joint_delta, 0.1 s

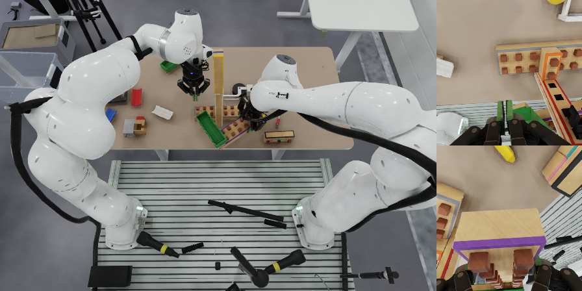R joints 51 -13 -17 -145 24 131 77, 331 -106 91, -18 32 -93, -84 -54 -2, 65. L joints -32 7 -1 -108 -8 102 -31, 427 101 155, -26 -1 -97, 3 -100 0, 3. Camera -192 -1 1043, 41 1 -91, 0 -100 -1

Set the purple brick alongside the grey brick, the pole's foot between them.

R511513516483560570559460
